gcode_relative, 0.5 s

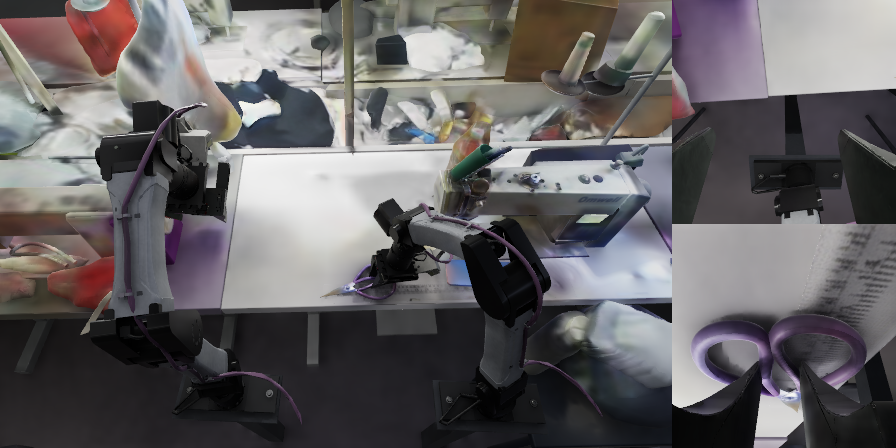R 278 -43 11, -5 15 -99, -98 -20 1, 26. L 271 318 296, 44 -1 -90, -3 -100 0, 87. Camera -162 23 889, 57 4 -82, 4 -100 -2

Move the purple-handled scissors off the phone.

T1 G91 G1 X-0.4 Y-3.0 Z-4.1 A-0.3 B0.8 C-0.3 S44.5
